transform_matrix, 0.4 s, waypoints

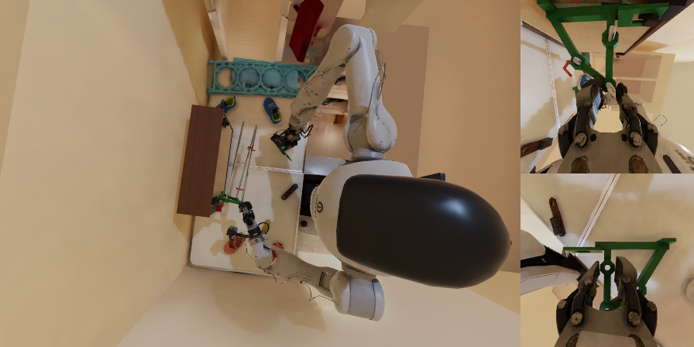R 200 -262 83, 12 57 -81, 58 -71 -41, 27. L 386 59 243, 49 -87 -3, 8 1 100, 25. Camera 323 -55 1189, 1 -4 -100, -99 -12 0
right matrix: 0.806 0.579 0.119 0.200 0.424 -0.706 0.567 -0.262 0.412 -0.407 -0.815 0.083; gripper: 0.027
left matrix: 0.870 0.079 0.487 0.386 0.488 0.009 -0.873 0.059 -0.073 0.997 -0.030 0.243; gripper: 0.025

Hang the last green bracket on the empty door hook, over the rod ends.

right matrix: 0.868 0.457 0.195 0.206 0.180 -0.656 0.733 -0.267 0.463 -0.601 -0.652 0.102; gripper: 0.005
left matrix: 0.870 0.079 0.487 0.386 0.488 0.010 -0.873 0.059 -0.073 0.997 -0.030 0.243; gripper: 0.012
